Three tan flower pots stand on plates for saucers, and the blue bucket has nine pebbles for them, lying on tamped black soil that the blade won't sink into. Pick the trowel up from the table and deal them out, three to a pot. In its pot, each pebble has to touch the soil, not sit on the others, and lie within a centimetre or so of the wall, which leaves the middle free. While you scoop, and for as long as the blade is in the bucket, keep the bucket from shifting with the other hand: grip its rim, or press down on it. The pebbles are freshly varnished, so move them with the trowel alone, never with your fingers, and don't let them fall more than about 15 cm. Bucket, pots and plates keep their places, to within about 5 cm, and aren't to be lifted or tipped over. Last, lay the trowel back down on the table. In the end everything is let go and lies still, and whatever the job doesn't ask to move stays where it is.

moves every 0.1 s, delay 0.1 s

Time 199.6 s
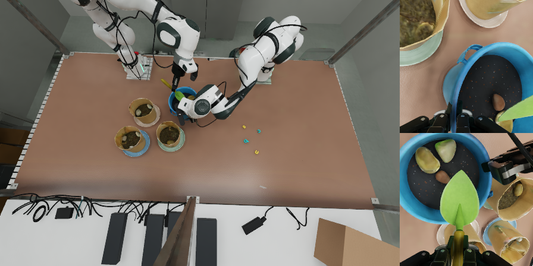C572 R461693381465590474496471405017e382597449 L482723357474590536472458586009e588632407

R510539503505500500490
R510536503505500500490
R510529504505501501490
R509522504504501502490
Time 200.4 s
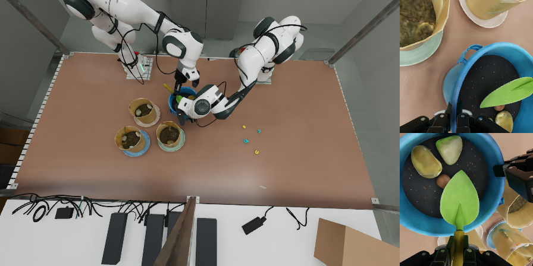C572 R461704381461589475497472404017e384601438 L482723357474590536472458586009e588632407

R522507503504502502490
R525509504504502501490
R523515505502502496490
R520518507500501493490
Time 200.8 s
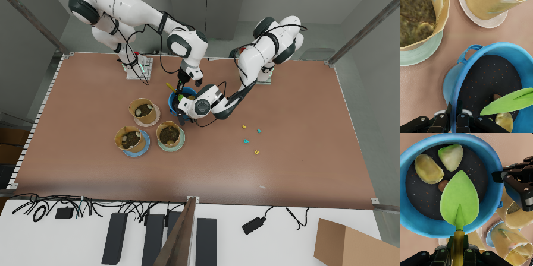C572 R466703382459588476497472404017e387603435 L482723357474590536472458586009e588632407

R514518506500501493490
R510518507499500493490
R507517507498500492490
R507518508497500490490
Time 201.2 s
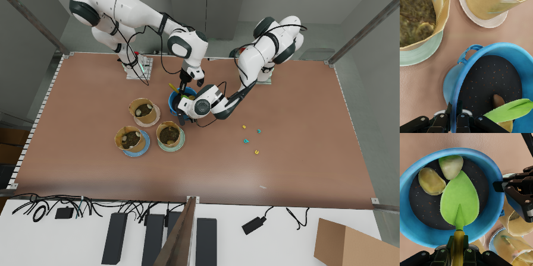C572 R469705382464590475494471405017e386604434 L482723357474590536472458586009e588632407

R508519509497499489490
R510518510498499490490
R512517511499499492490 L499500502
R513514511500499494490 L499499502
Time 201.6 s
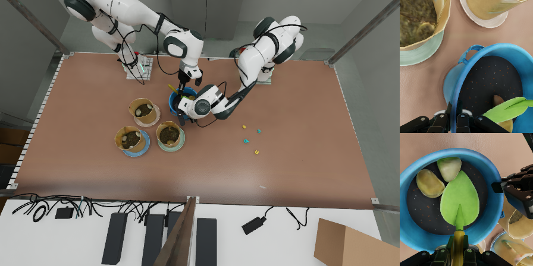C572 R469707382470591471491467406017e384601437 L482723356474590536472458586009e588632407

R513513511501499495490e500501498 L499499502
R513512510502499495490e500502496 L499499502
R513512510502498495490 L499499502
R513512510502499495490 L499499502
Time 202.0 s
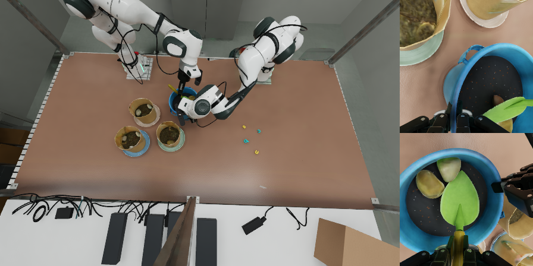C572 R469707382471591470491466406017e383601439 L482723356474590536472458586009e588632407

R513512510503499495490 L499499502
R513512510503499495490 L499499502
R513511510503499495490 L499499502
R511511510503499496490 L499499502
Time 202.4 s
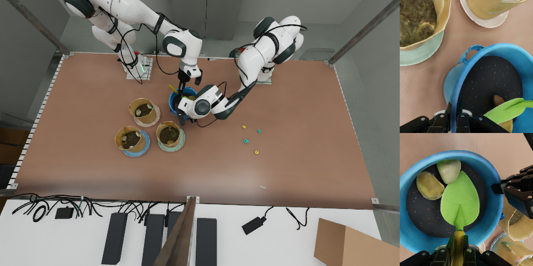C572 R469708382472591469491466407017e383600440 L482723356474590535472458586009e588632407

R510511510503499497490 L499499502
R510511510503499497490 L499499502
R510510510504501495490 L499499502
R509510511506503494490 L499499502
R508510511509506491490 L499499502
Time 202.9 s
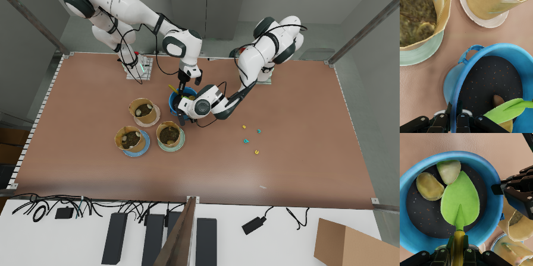C572 R469708382473591469490466407017e383600440 L482723356474590535472458586009e588632407

R505509512512508489490 L499499502
R501507511514510488490 L499499502
R499505511514510488490 L499499502
R498503510514509488490 L499500502
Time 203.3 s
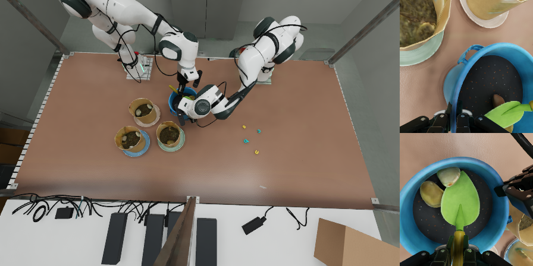C572 R470709383480596480479476405017e381600439 L482723356474590535472458586009e588632407

R498502510513508489490 L499500502
R499501510512507489490 L499500502
R499500510512507489490 L499500502
R499501511508504489490 L499500502
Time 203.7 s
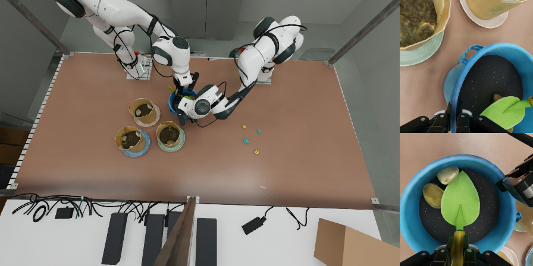C572 R469710383490599493467490406017e376600439 L482723356474590535472458586009e588632407

R498502511504502488490 L499500502
R498504511500500488490 L499500502
R497505511497499488490 L499500502
R498506511496499488490e477494514 L499500502
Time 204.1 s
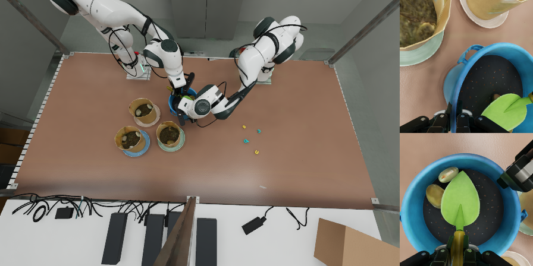C572 R467711384502600496463497407017e370598441 L482723356474590535472458586009e588632407

R498505510495498488490 L499500502
R499504507495498488490 L499500502
R501501505494498488490 L499500502
R504499505495499486490 L499500502
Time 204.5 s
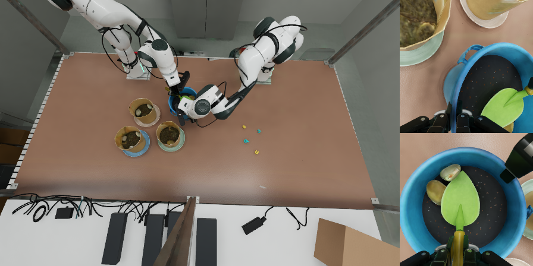C572 R464716386511599491464496407017e365597444 L482723356474590535472458586009e588632407

R507496507496500485490 L499500502
R508494509496500484490 L499500502
R508494511497499483490 L499500502
R508490511497499484490 L499500502
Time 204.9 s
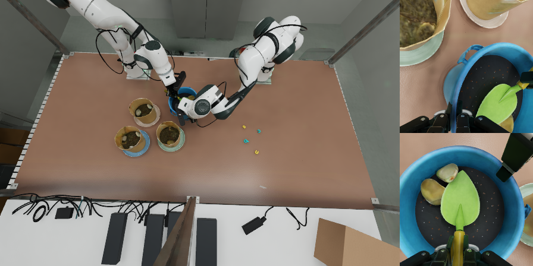C572 R463719385521596484464492407017e362596446 L482723356474590535472458586009e588632407

R508486512498499486490 L499500502
R505475512498499489490
R502465511498499492490
R501459510499499493490
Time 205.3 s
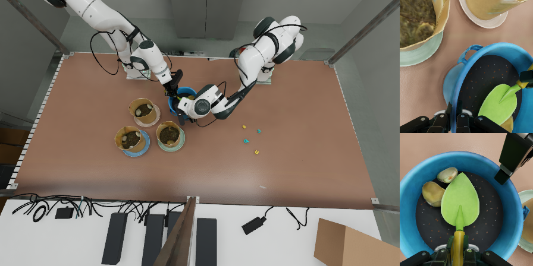C572 R463719385529593479464490407017e358596447 L482723357474590535472458586009e588632407

R500453507500499493490
R503458505501499493490
R505464504501500493490
R507471504500500494490
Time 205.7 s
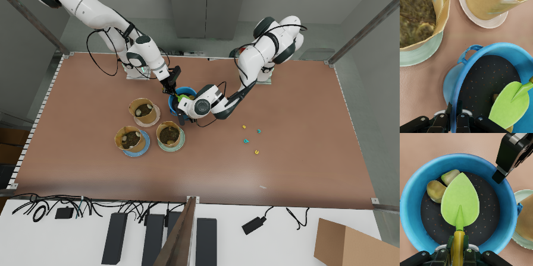C572 R461714386530593479464490407017e351597448 L482723357474590535472458586009e588632407

R508475503500499494490
R508477503500499495490
R508477502499500495490
R507478502500500495490
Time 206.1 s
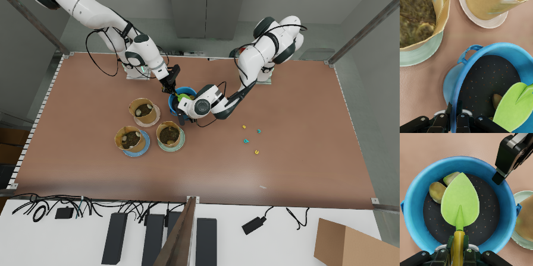C572 R461712387531593479465491407017e348598448 L482723357474590535472458586009e588632407

R506481500500500496490
R503487499500500497490
R502492498
R501497498
